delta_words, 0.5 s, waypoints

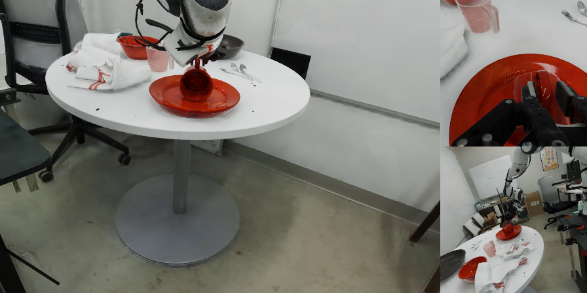R -36 241 816, -7 60 80, 100 1 8, 26. Camera 361, 5 53 85, 99 -10 0

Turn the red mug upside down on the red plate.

R left 2 up 2 away 10 tipnear 38 tipright 3 open 1
